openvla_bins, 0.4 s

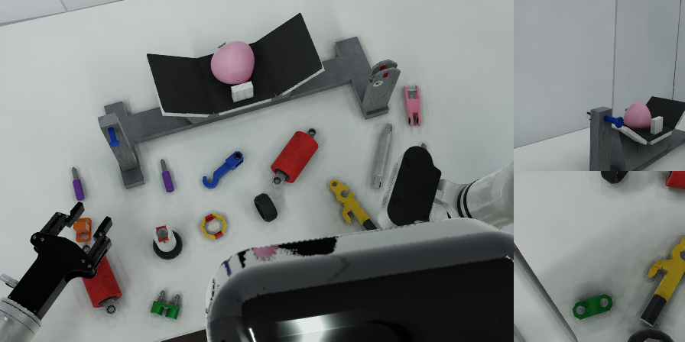R 202 96 910, -25 28 93, 35 -87 35, 42. L -216 65 831, 45 -74 50, 89 42 -17, 36. Camera 922, 0 -37 -93

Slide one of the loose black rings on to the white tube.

96 123 116 128 129 128 0 95 135 124 128 128 128 170
